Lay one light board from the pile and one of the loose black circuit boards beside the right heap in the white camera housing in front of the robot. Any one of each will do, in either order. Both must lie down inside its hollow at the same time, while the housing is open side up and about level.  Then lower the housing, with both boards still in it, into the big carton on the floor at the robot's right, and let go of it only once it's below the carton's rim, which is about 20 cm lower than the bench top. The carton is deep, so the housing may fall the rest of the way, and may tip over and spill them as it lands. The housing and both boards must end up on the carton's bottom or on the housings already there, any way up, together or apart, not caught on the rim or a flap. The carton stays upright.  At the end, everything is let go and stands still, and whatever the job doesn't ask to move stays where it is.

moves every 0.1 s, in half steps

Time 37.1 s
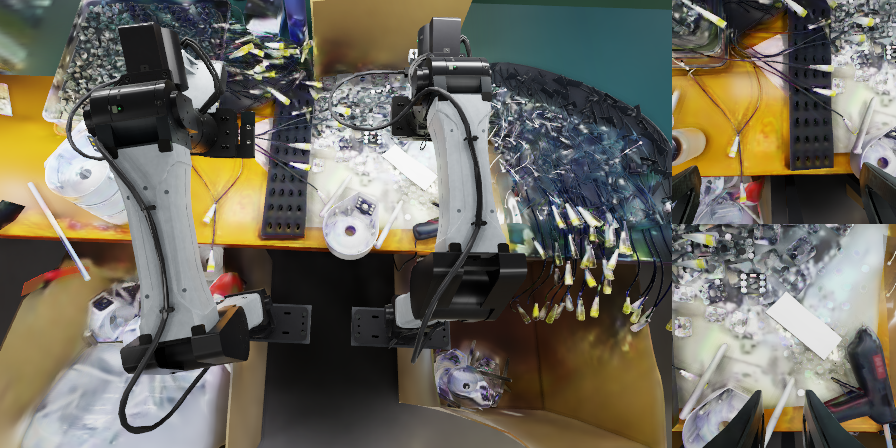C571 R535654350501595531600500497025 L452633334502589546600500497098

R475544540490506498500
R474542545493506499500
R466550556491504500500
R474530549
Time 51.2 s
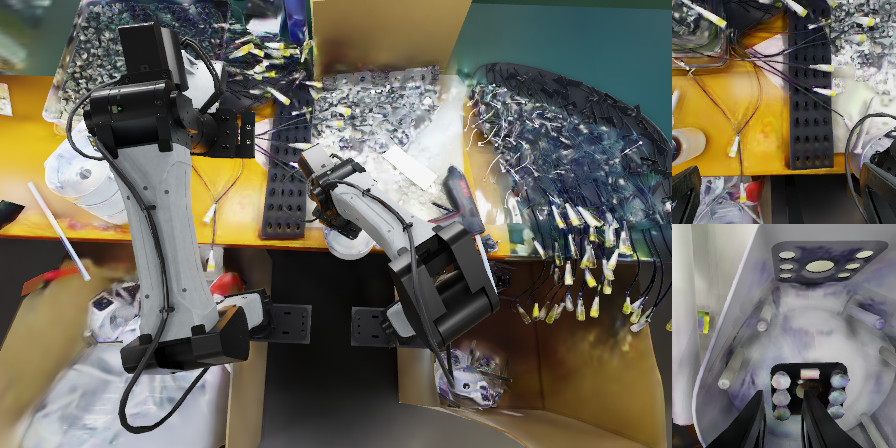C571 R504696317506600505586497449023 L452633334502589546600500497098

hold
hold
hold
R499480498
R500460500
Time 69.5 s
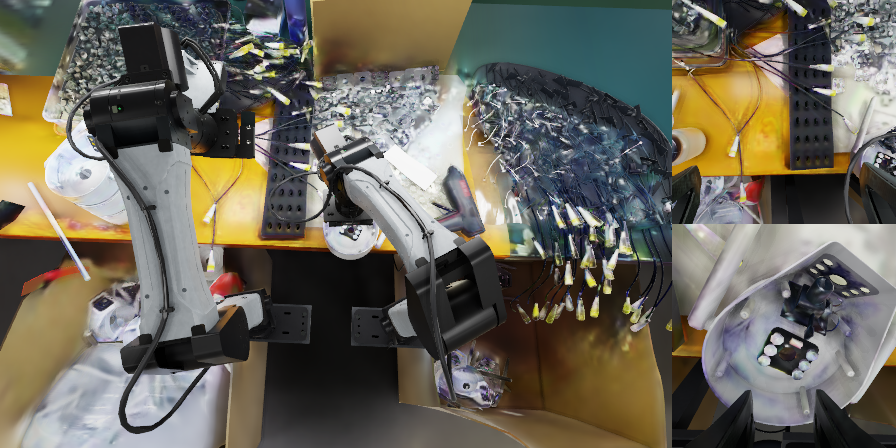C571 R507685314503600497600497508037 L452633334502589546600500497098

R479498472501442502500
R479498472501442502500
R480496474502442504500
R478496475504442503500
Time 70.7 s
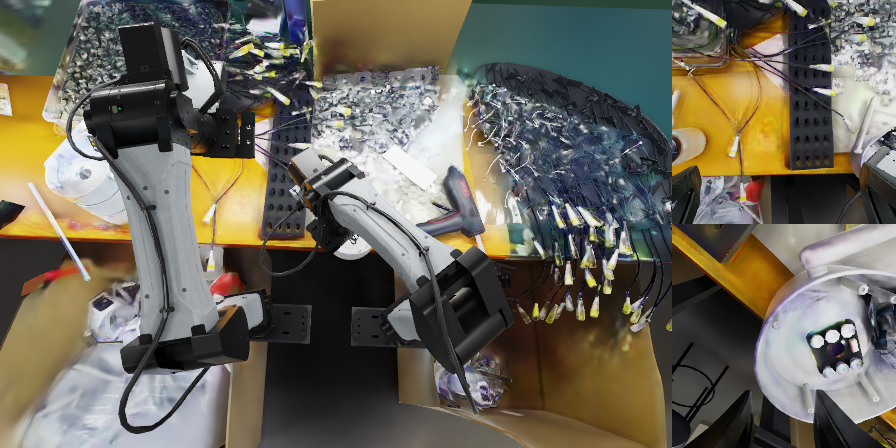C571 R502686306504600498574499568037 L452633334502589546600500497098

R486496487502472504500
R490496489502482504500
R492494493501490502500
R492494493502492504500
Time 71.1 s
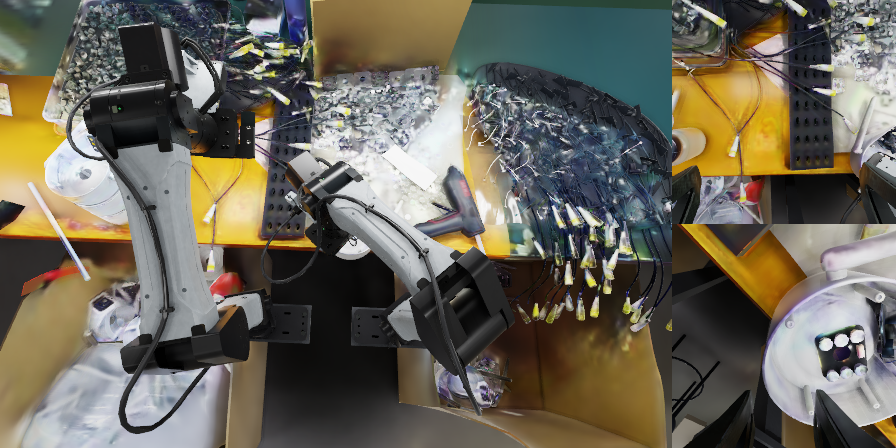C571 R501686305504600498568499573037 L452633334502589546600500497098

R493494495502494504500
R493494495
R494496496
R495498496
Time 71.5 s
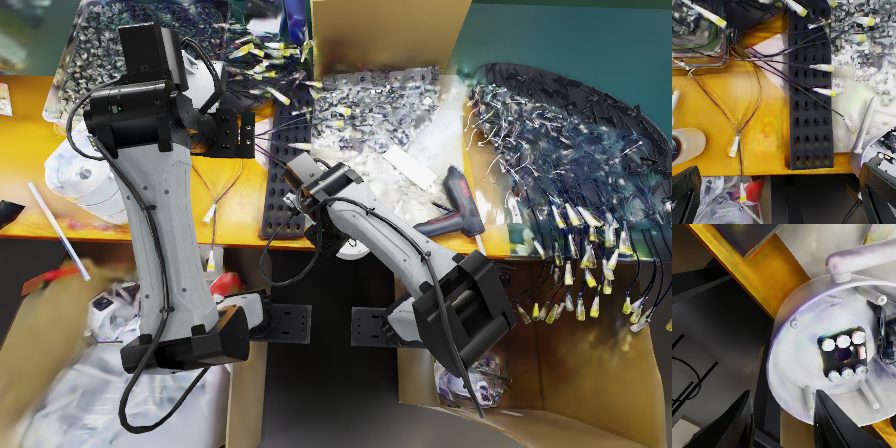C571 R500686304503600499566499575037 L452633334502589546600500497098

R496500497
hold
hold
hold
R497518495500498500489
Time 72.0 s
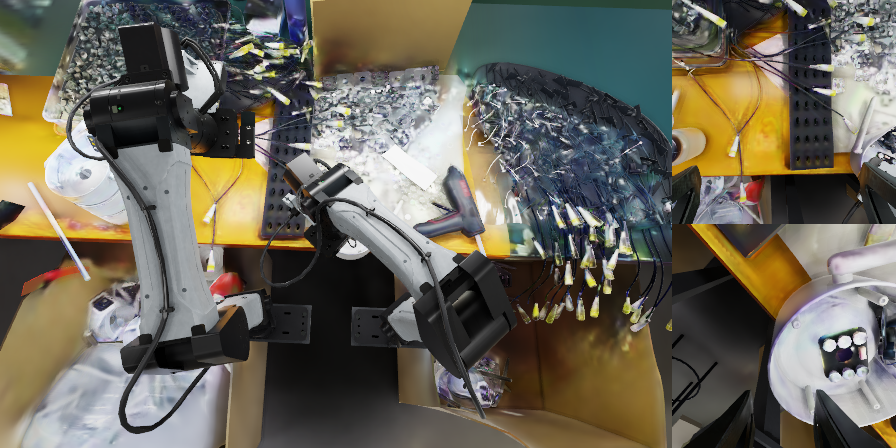C571 R500686304503600499566499575037 L452633334502589546600500497098

R495532491500498500489
R496536488499498498495
R498532492
R500528496
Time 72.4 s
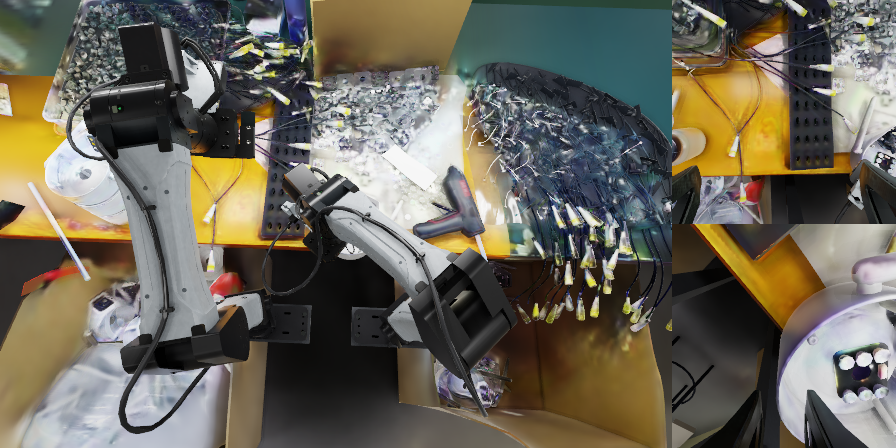C571 R499690303502600501564498577027 L452633334502589546600500497098

R504526498
R504520498495504496500
R504520498495504496500
R504522498496504497500
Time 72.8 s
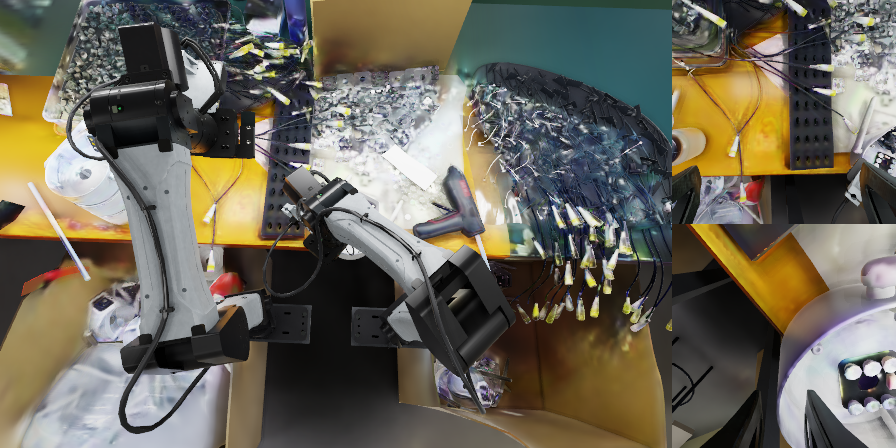C571 R499693303501600501564498577027 L452633334502589546600500497098

R504524498
R505524497495504496500
R504520498495504496500
R504514498495504496500
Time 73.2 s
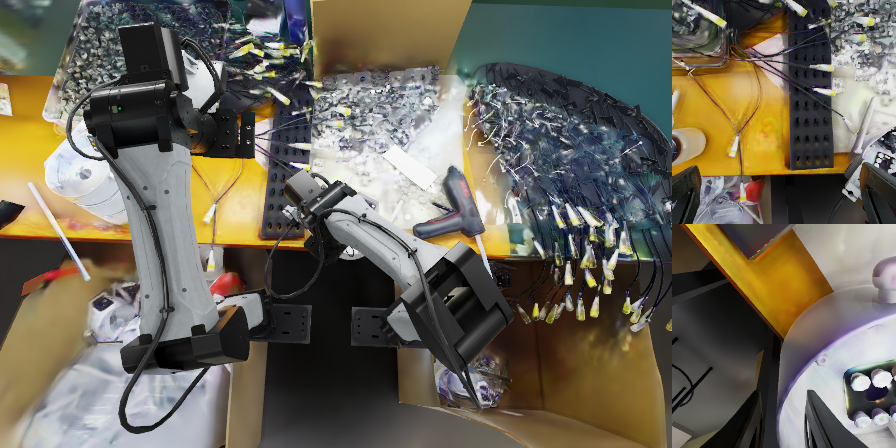C571 R499696303502600501564498577027 L452633334502589546600500497098

R504510498
R504508498
R504508498
R504508498
R502506499
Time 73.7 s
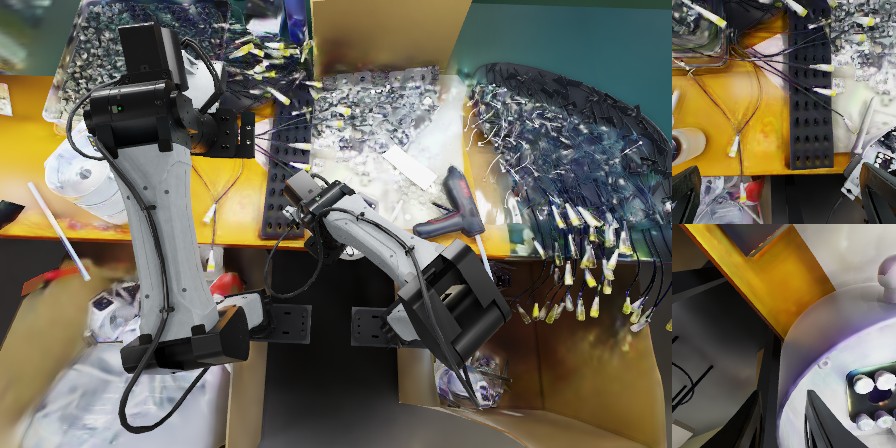C571 R499696303502600500564499577027 L452633334502589546600500497098

R502504499
hold
hold
hold
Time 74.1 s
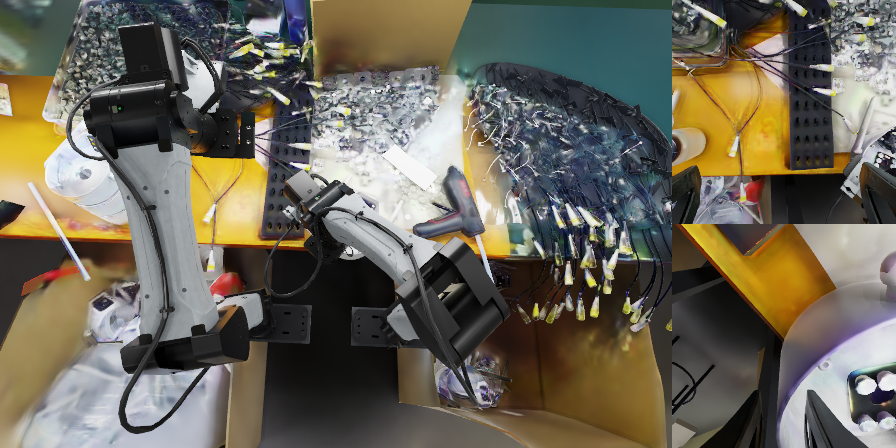C571 R499697303503600499565499576027 L452633334502589546600500497098

R501500502500500500473
R500500500500500500473
R500500500500498500491
R500500500500498500491
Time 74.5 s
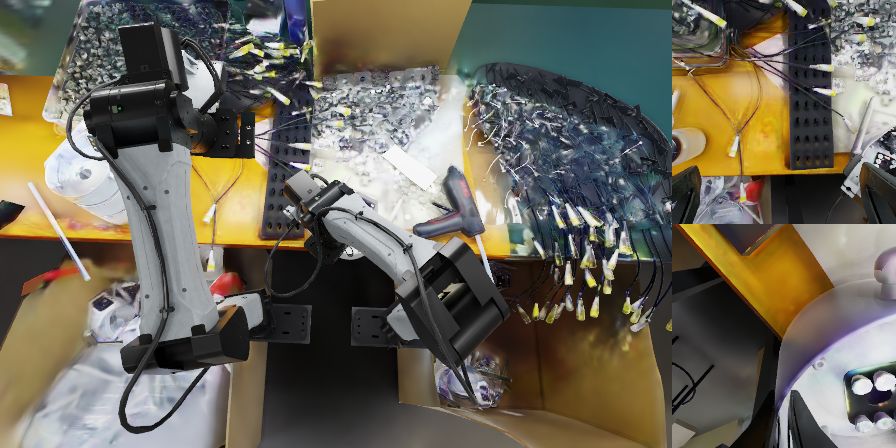C571 R499697303503600499565498576009 L452633334502589546600500497098

R500500500500498500491
R500486500
R500470500
R497438504
R490408512505500506491
R512392528512508510491
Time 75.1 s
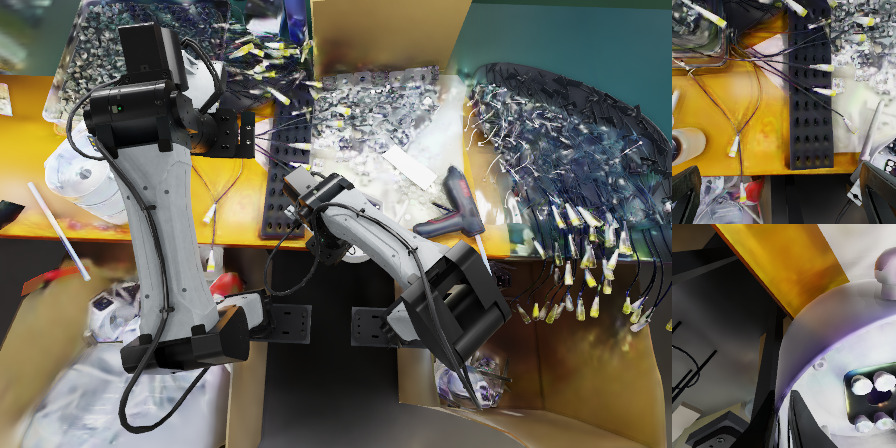C571 R502690300508600494565499576009 L452633334502589546600500497098

R542390530513516512491
R567422531512522510491
R572452531513520509491
R575472524510518506491
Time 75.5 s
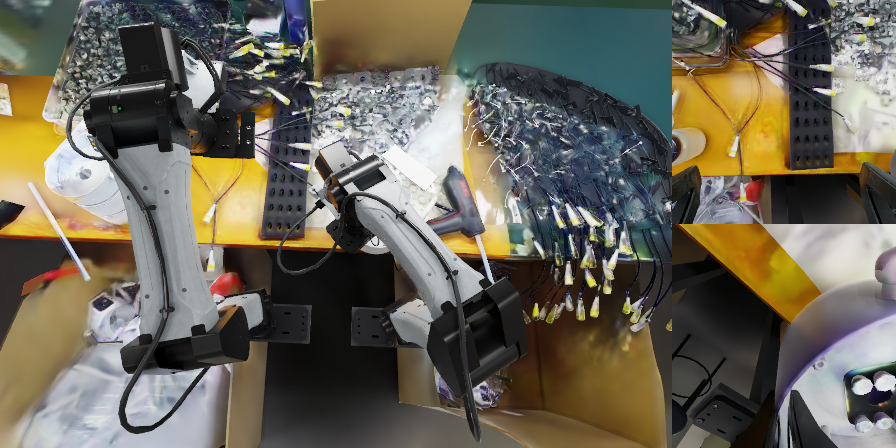C571 R513680304504600497576499565009 L452633334502589546600500497098

R556480514506510504491
R561488509505510502491
R573492506503512501491
R586490505503518501491
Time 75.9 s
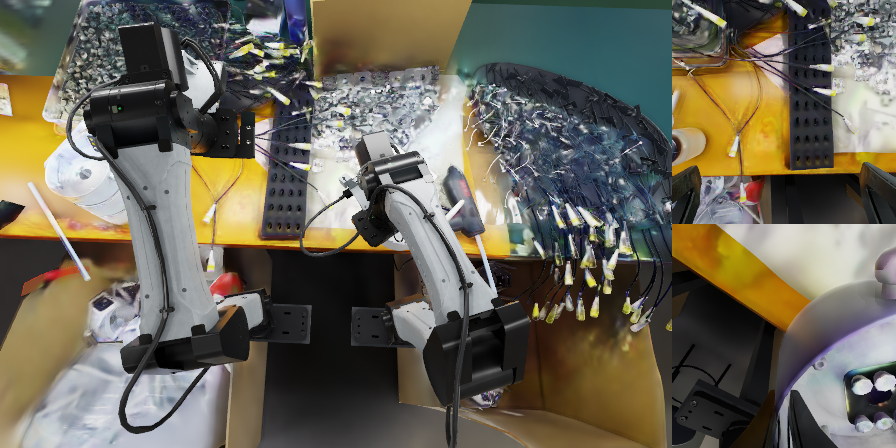C571 R524678307503600498583499555009 L452633334502589546600500497098

R563490504503508501491
R562492502503508501491
R571492502503510501491
R584492502504516500491
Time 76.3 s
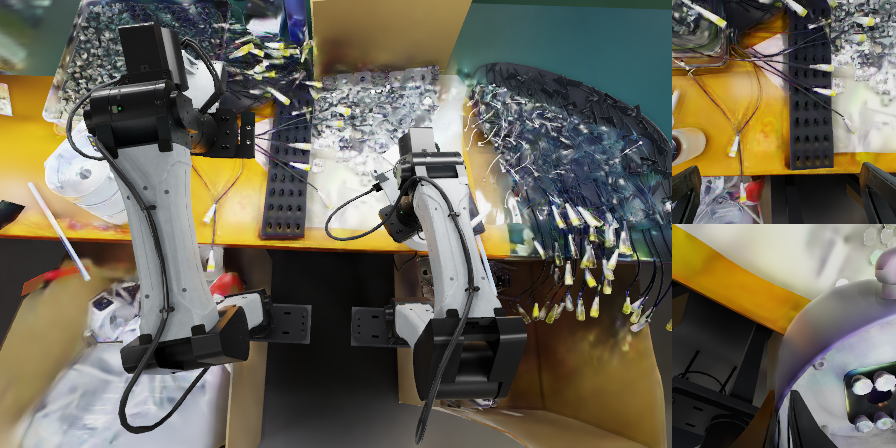C571 R536678308502600497589499545009 L452633334502589546600500497098

R561492500504508500491
R562490498502508499491
R571490493502512499491
R585490495504518498491
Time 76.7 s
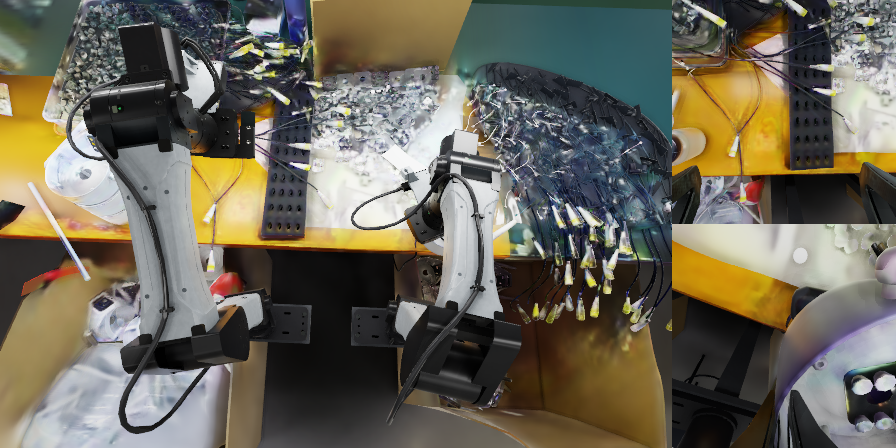C571 R547679306501600496594500535009 L452633334502589546600500497098

R563488499505510497491
R563486495505508497491
R573482490507510496491
R588482484507516496491
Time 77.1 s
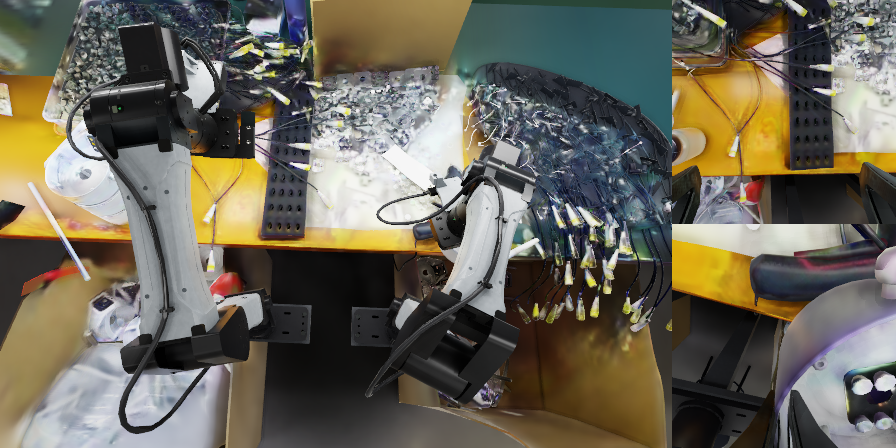C571 R558679302499600494597502524009 L452633334502589546600500497098

R566480493507508496491
R562480486507504496491
R569480476508506494491
R581480465508510494491
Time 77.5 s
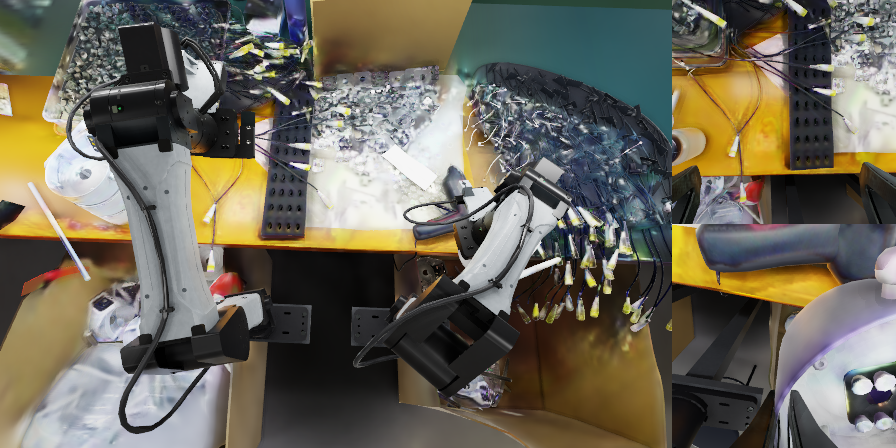C571 R566679298498600494599503516008 L452633334502589546600500497098

R563480479508504494491
R561480475507502492491
R565480465507506492491
R575480453507510492491
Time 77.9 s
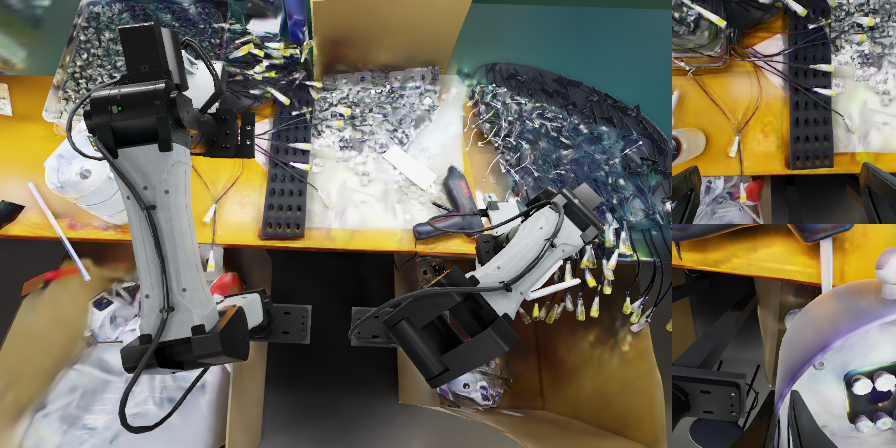C571 R576679290497600495600503506008 L452633334502589546600500497098

R560482467505504493491
R558482464504502491491
R560482454504506491491
R568480440504510491491
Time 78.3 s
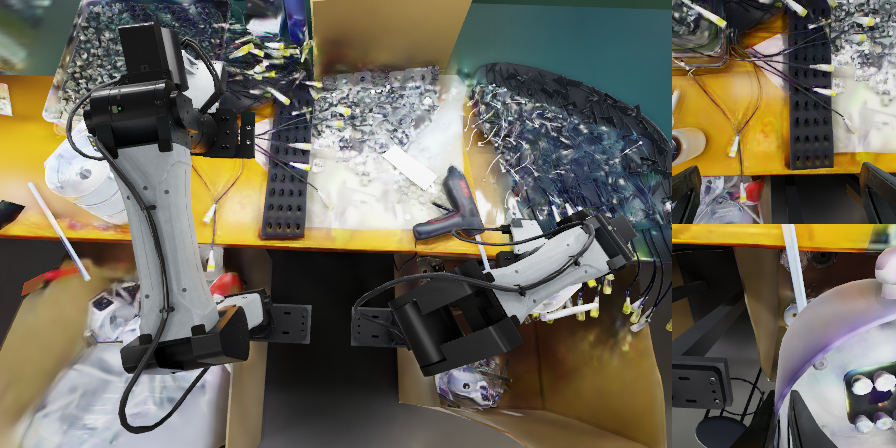C571 R582679283496600496600504499008 L452633334502589546600500497098

R554482457504504491491
R550482452503504489491
R548482440502508490491
R552482426502512490491
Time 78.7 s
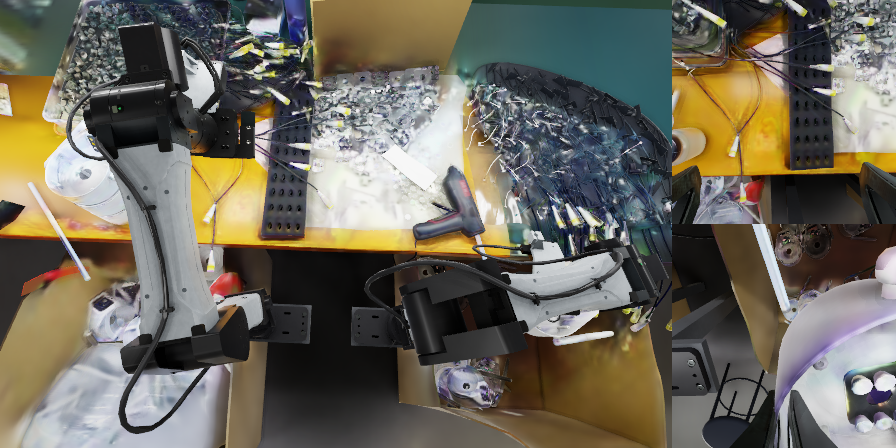C571 R588680272496600497599504489008 L452633334502589546600500497098

R544484446502506490491
R538486442502506490491
R535488433500510491491
R537490418500514491492
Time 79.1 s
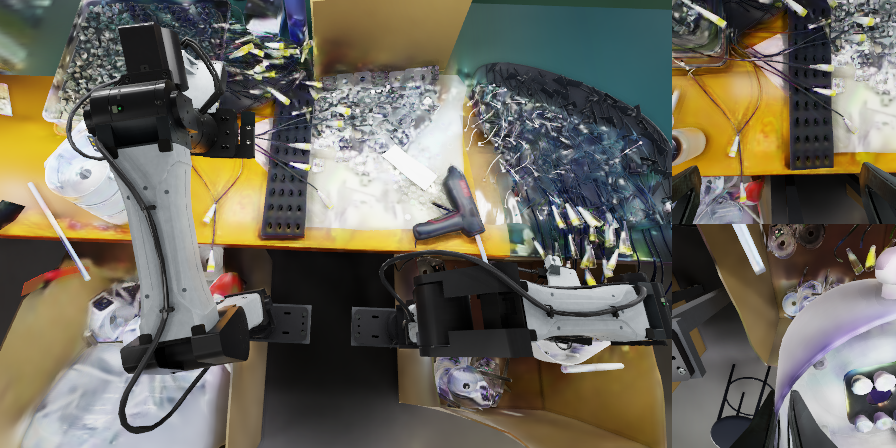C571 R592681261495600498598504480008 L452633334502589546600500497098

R532488439500508491492
R530504444500506491492
R529520442499508489492
R524538434499512494492
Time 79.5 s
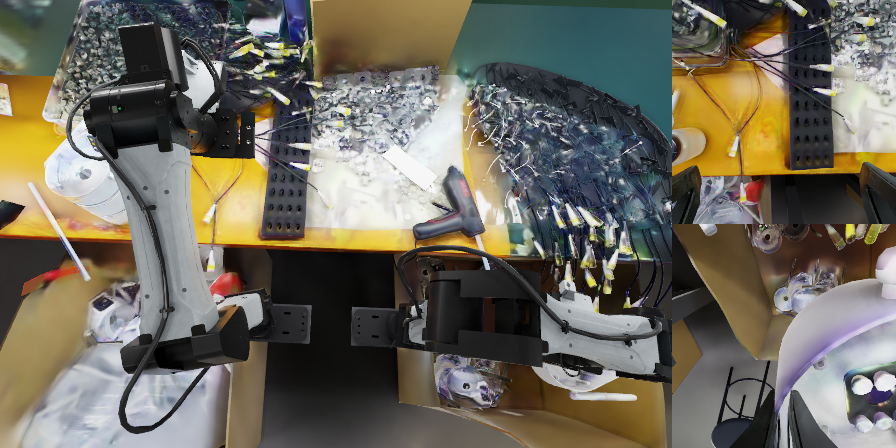C571 R597683251500600498596500473008 L452633334502589546600500497098

R506530454500506500492
R497546472
R500560482499498498492
R497578481500500500492
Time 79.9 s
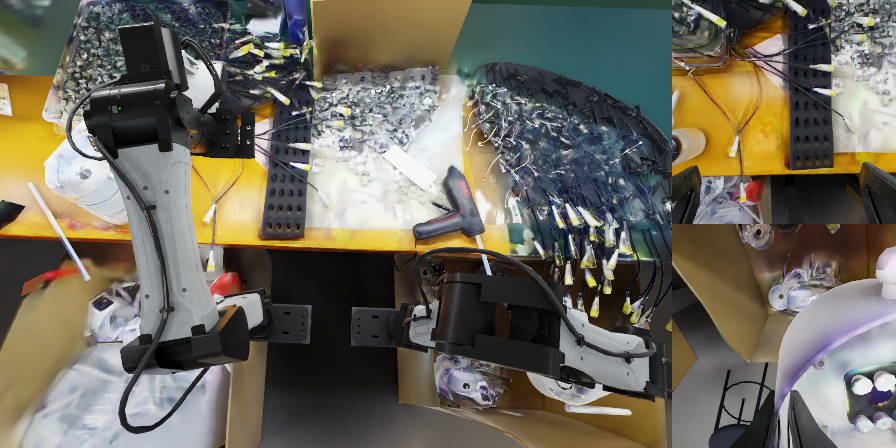C571 R598693247501600498595499470008 L452633334502589546600500497098

R491558487
R493556490
R499562494500502500492
R495578496
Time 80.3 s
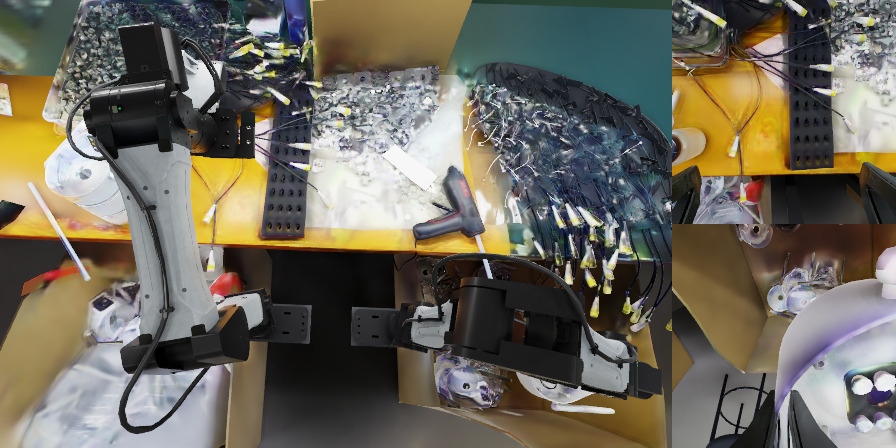C571 R598704246501600498595499470008 L452633334502589546600500497098

R489560497
R491558496
R499564494500504500492
R495578496
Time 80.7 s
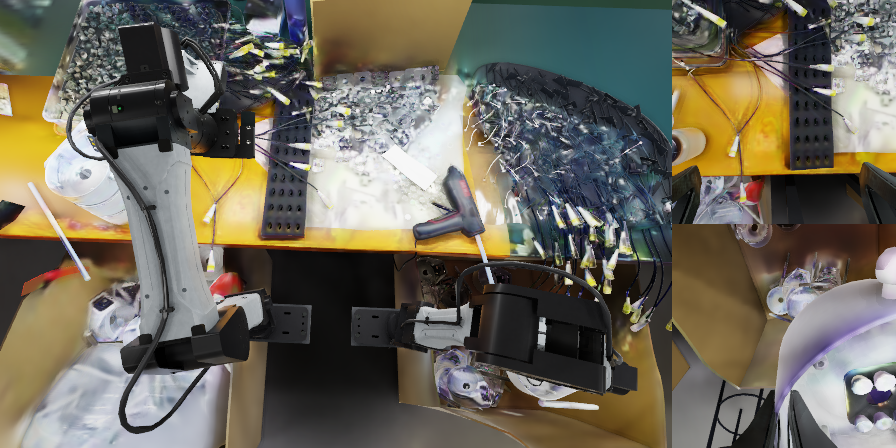C571 R598716246501600498595499470008 L452633334502589546600500497098

R489558497502506504492
R489558497501506502492
R499564494499506498492
R495580496501508502492
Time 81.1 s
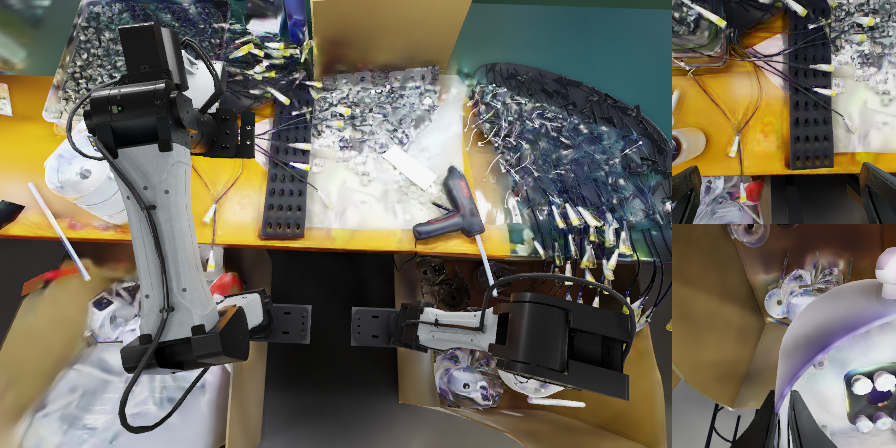C571 R598726246502600498595498469008 L452633334502589546600500497098

R487560497501506506492
R489558497502506504492
R499564494500506500492
R497578495500508500492
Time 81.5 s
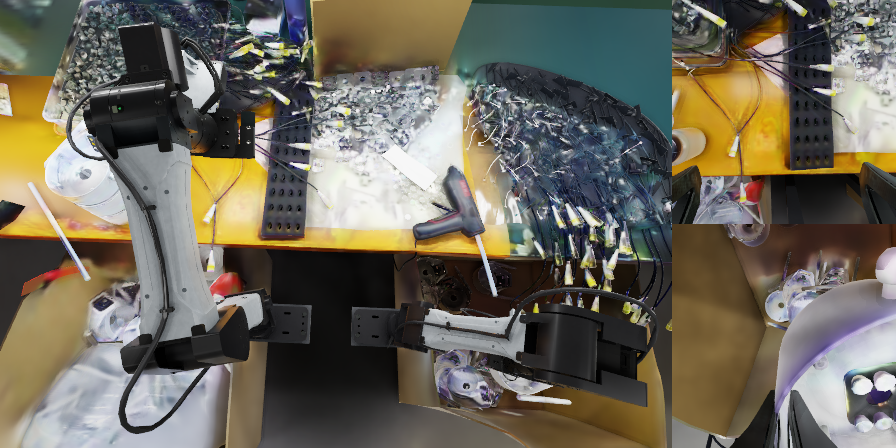C571 R598740246501600498595499468008 L452633334502589546600500497098

R489560497502506504492
R491558496502506504492
R499566494500506500492
R499580494500508500492
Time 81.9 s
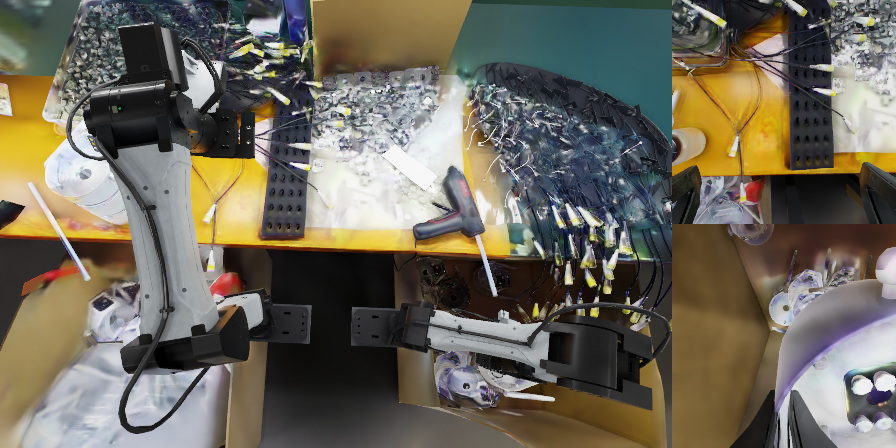C571 R596750246499600498594500467008 L452633334502589546600500497098

R504556494500508500492
R513554491499506498492
R523562488499506494492
R521576489499506494492
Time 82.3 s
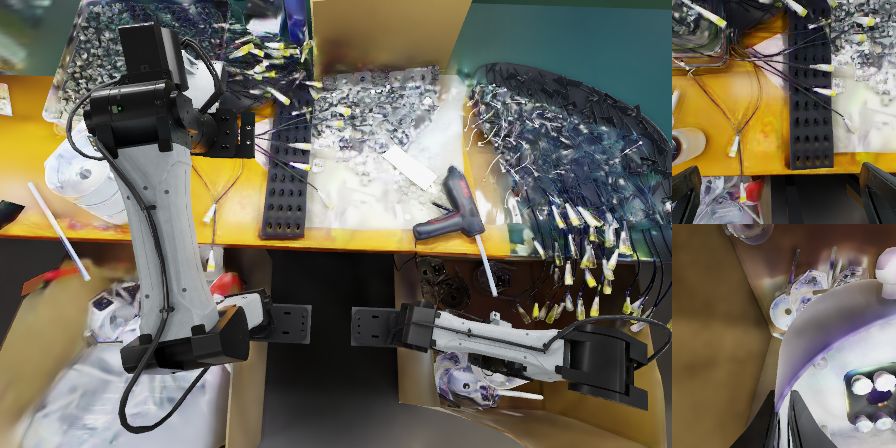C571 R595762246499600499594501466008 L452633334502589546600500497098

R510558493499506498492
R510548493500506500492
R520542490498506496492
R521542489499506494492
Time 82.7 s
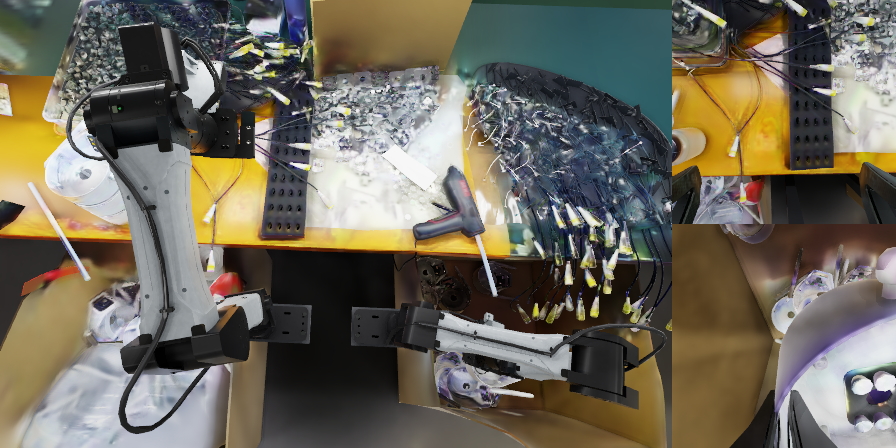C571 R595773247498600499594502465008 L452633334502589546600500497098

R513536491498506496492
R510528493
R513522491
R517520489500504496492
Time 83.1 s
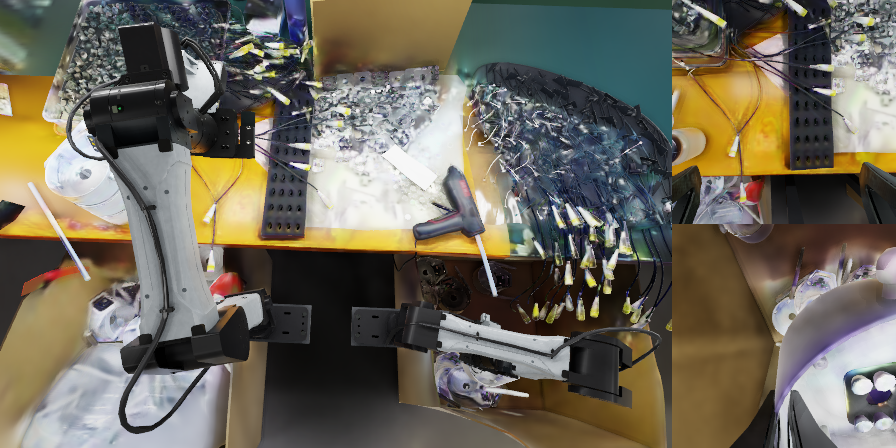C571 R594777247497600499593502464008 L452633334502589546600500497098

R517518489
R513518491
R512518492
R513514491
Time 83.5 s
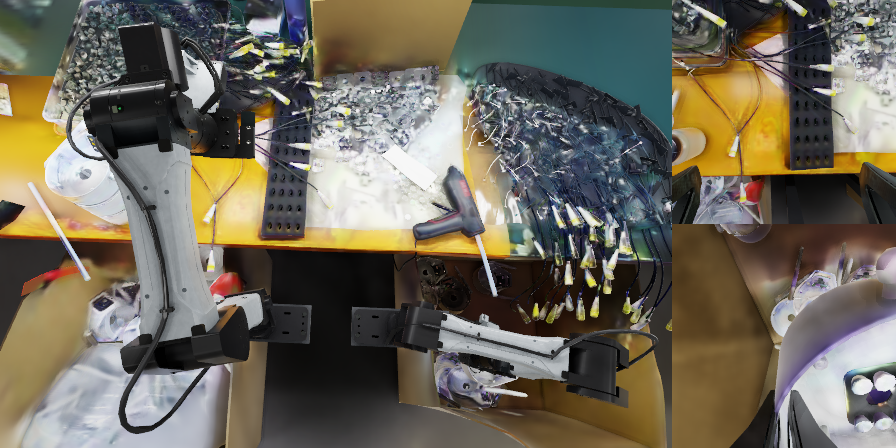C571 R594780246498600499593502464008 L452633334502589546600500497098

R514508493
R516504492
R516502492
R514502493
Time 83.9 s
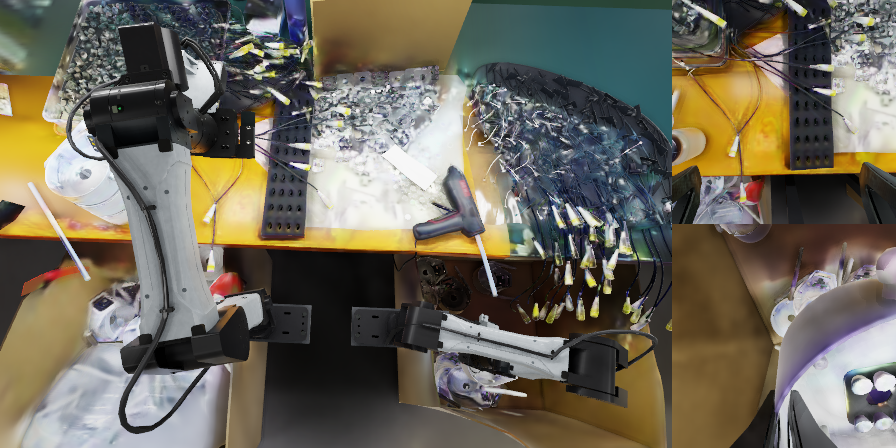C571 R595781246498600499593502464008 L452633334502589546600500497098

R514502493
R510502493
R507502496
hold
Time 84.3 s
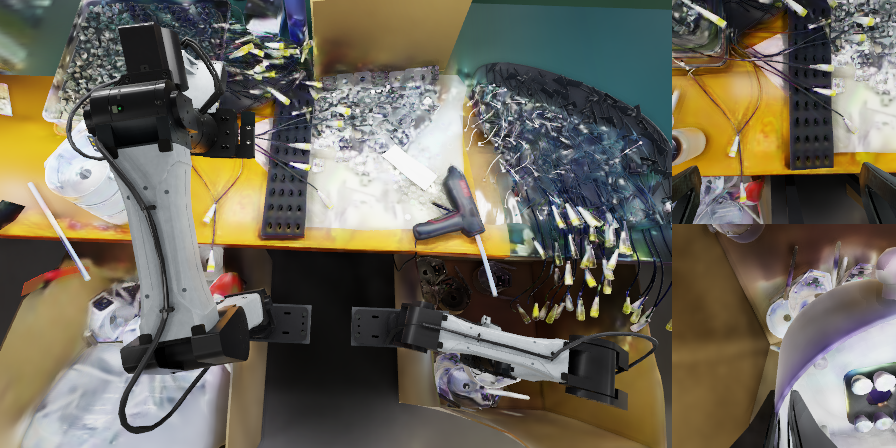C571 R596781245499600498593500463008 L452633334502589546600500497098

hold
hold
hold
R500500500500500500540
R500500500500500500540
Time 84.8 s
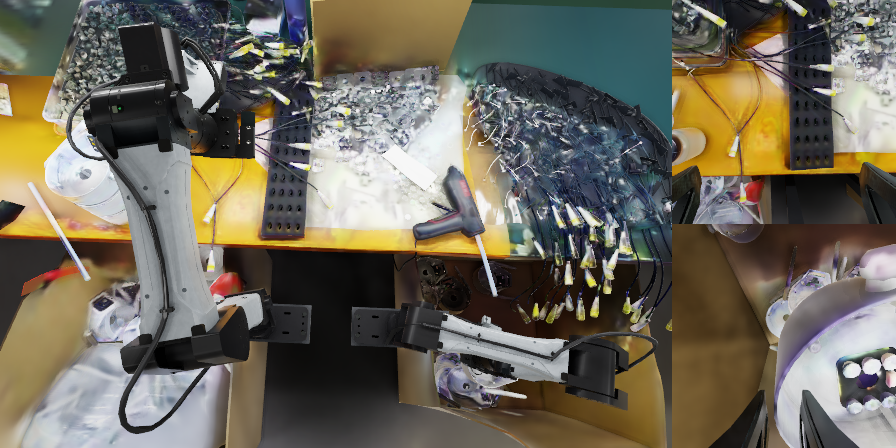C571 R596781245499600498593500462034 L452633334502589546600500497098

R498500501500500500528
hold
hold
hold
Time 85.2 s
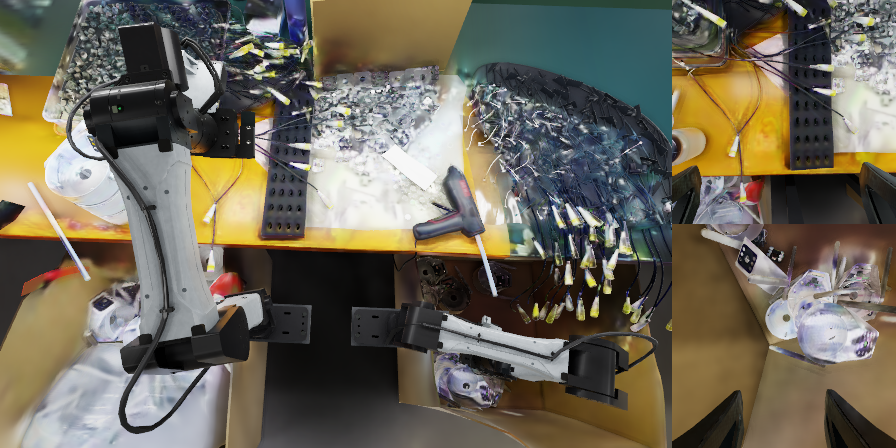C571 R596781245500600498593500462049 L452633334502589546600500497098

hold
hold
R498476501
R498452501
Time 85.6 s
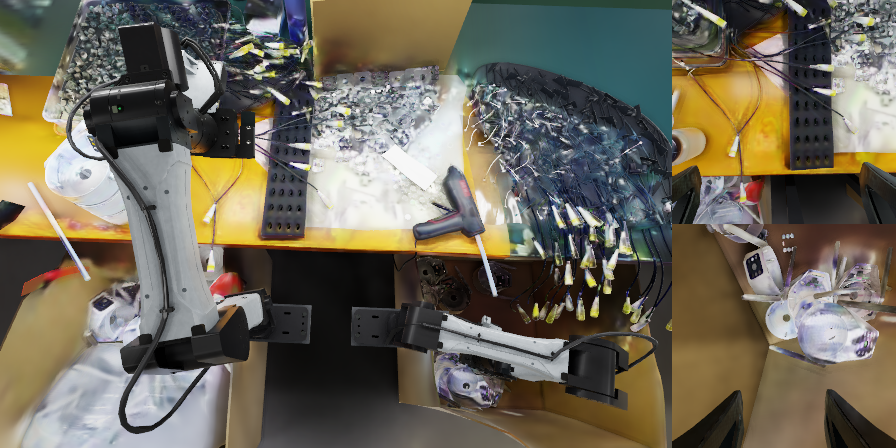C571 R596780245499600499593500462049 L452633334502589546600500497098

R504414500502500499500
R516386496504500494500
R527374495511500486500
R522374495519500484500
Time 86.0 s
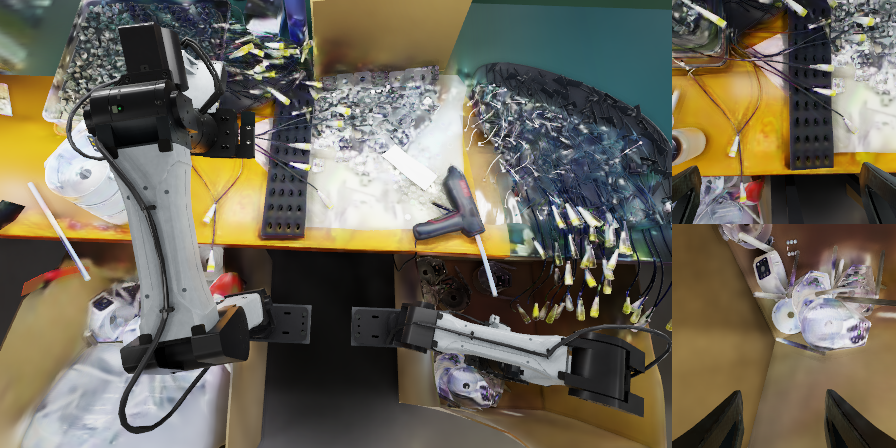C571 R595764245499600502592502460049 L452633334502589546600500497098

R513376500524498485500
R513376504526494485500
R515376508527492482500
R517376507528492479500
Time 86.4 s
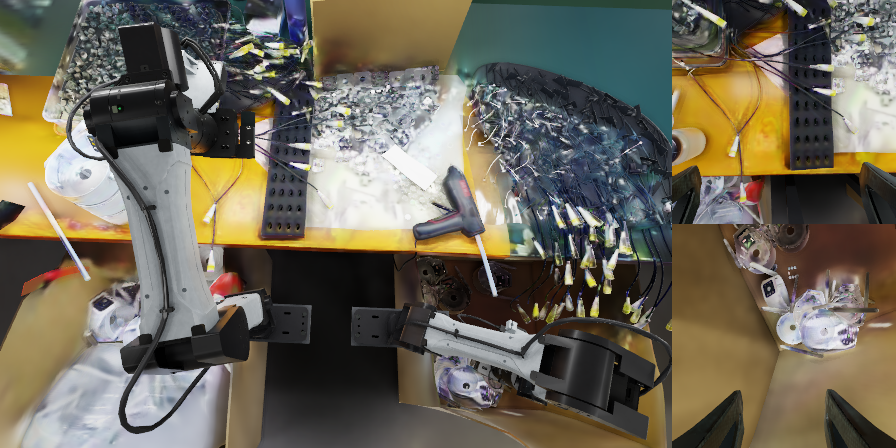C571 R595744245503599516591504459049 L452633334502589546600500497098

R513416509520492483500
R513456509511492486500
R504484512505492493500
R497488508503494496500
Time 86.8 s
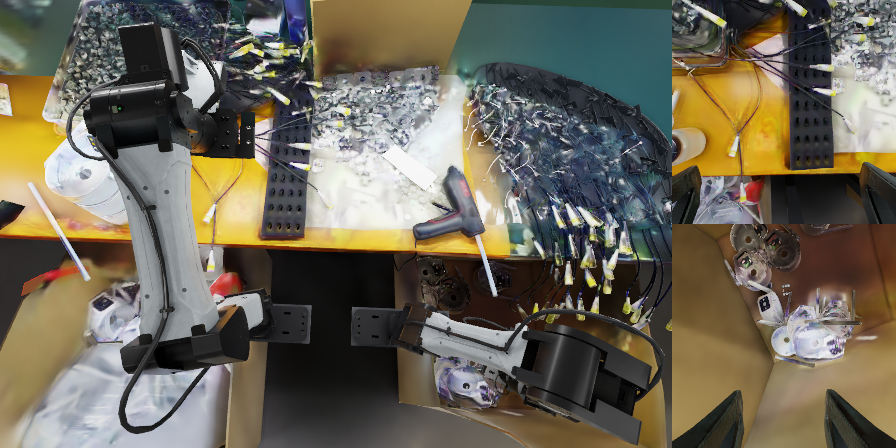C571 R597737245509597521591501460049 L452633334502589546600500497098

R496488506503494496500
R498488505
R499490503
R500494500
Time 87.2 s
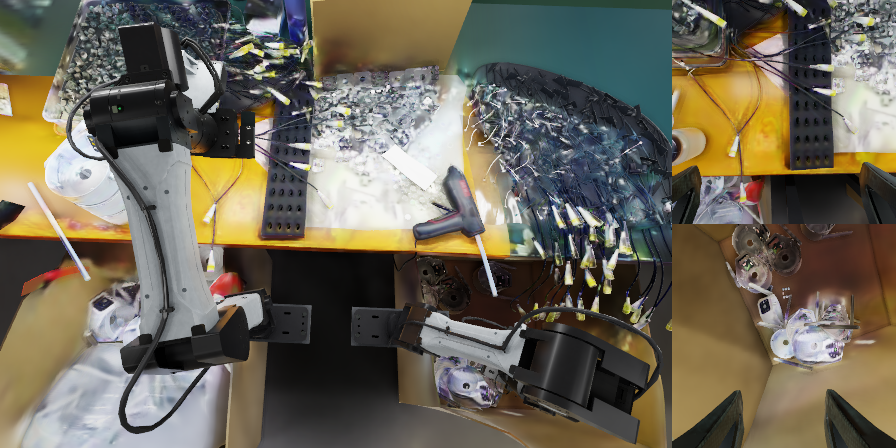C571 R597736246510597522592500462049 L452633334502589546600500497098

hold
hold
hold
hold
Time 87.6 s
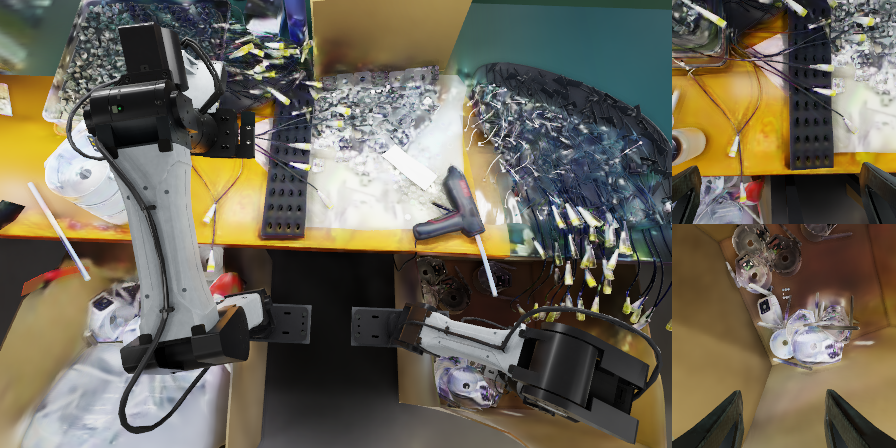C571 R597736246510597523593499462049 L452633334502589546600500497098

hold
hold
hold
hold
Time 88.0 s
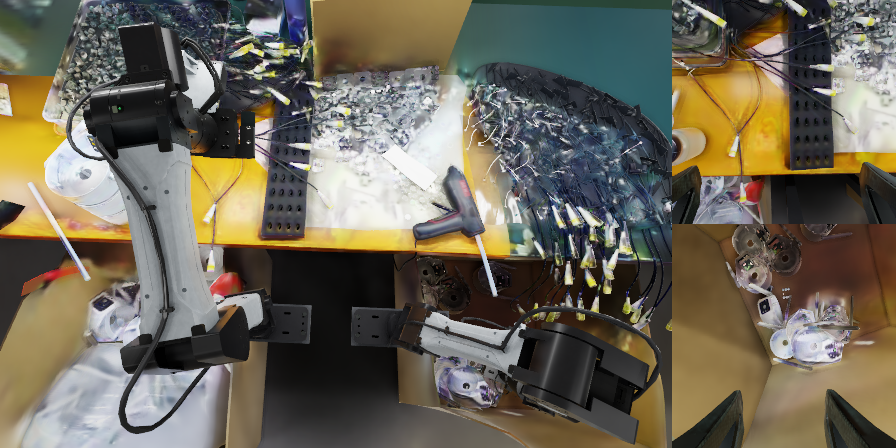C571 R597736246510597523593499462049 L452633334502589546600500497098

hold
hold
hold
hold
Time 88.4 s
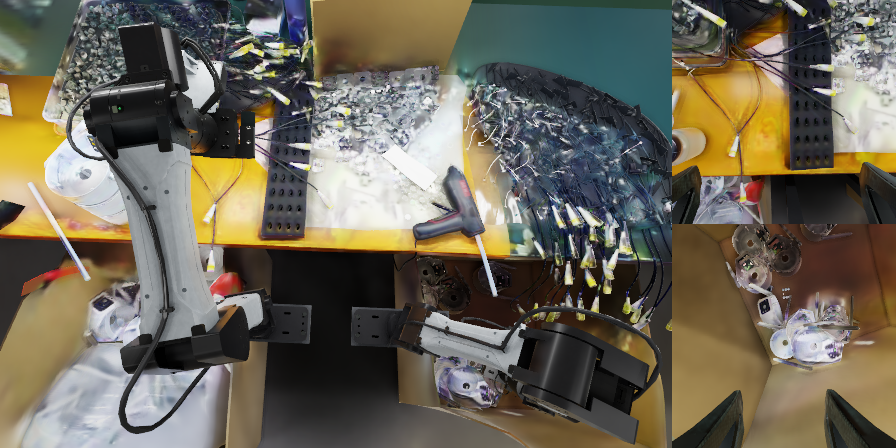C571 R597736246510597523593499462049 L452633334502589546600500497098

hold
hold
hold
hold
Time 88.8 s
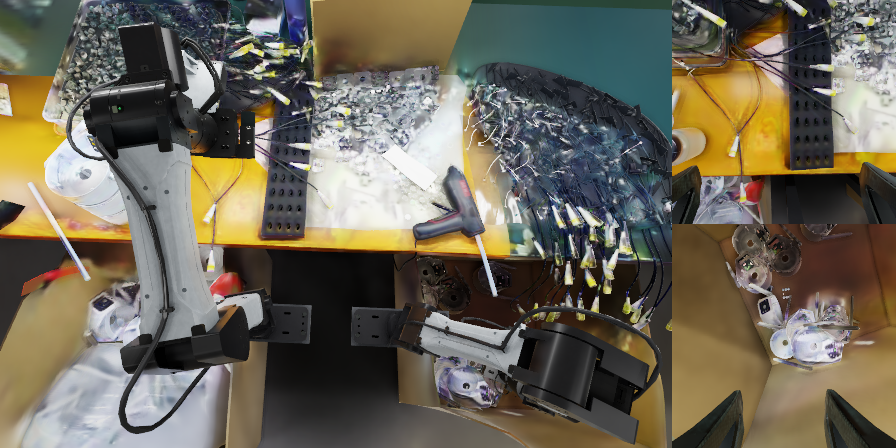C571 R597736246510597523593499462049 L452633334502589546600500497098

done
